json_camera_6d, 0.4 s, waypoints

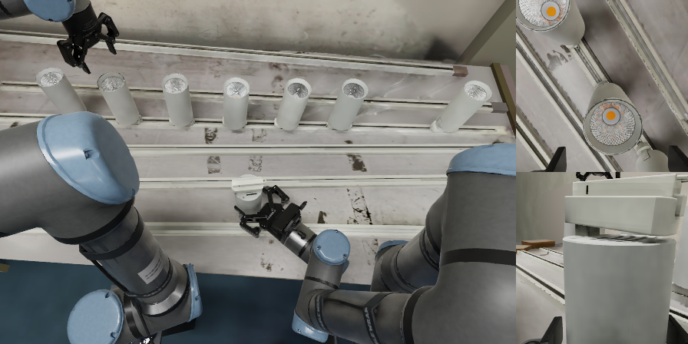R -35 66 856, -75 -57 33, 66 -69 31, 87. L -421 -293 810, -8 45 89, 56 -72 41, 88. Camera 892, 2 -42 -91
{"right": {"position": [-0.035, 0.066, 0.856], "rotation": [-0.052, -0.450, -0.891, 0.660, -0.685, 0.308], "gripper": 0.087}, "left": {"position": [-0.421, -0.293, 0.810], "rotation": [-0.826, -0.530, 0.194, 0.558, -0.719, 0.414], "gripper": 0.088}}

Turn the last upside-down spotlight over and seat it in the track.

{"right": {"position": [-0.034, 0.071, 0.869], "rotation": [0.016, -0.423, -0.906, 0.689, -0.652, 0.316], "gripper": 0.088}, "left": {"position": [-0.421, -0.293, 0.809], "rotation": [-0.825, -0.534, 0.186, 0.558, -0.717, 0.418], "gripper": 0.088}}
